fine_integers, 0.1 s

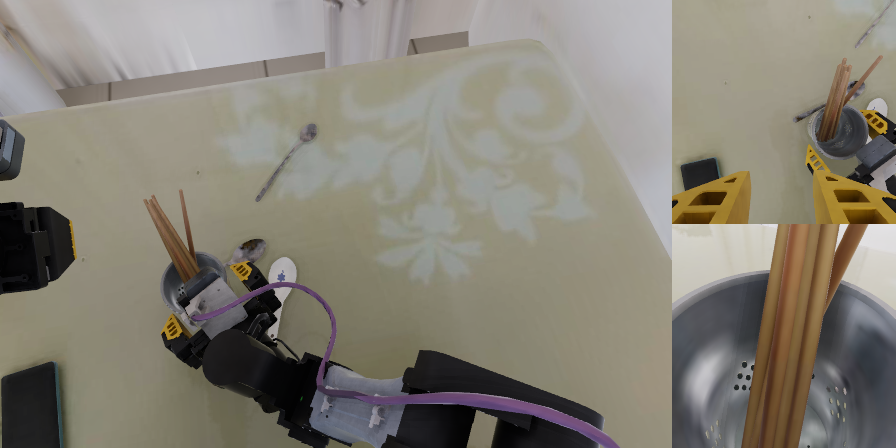R 282 180 68, 75 56 -35, 60 -80 2, 92. L 277 274 303, 45 -1 -89, 1 -100 2, 28. Camera 97 19 698, 40 -4 -92, -9 -100 0
28216,17990,6755,-22028,-7544,-15417,9232,27745,27445,30288,30393,278,7284,2788

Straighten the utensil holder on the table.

28457,18284,6273,-21920,-7740,-15069,9287,27730,27467,30273,30412,286,7263,2782
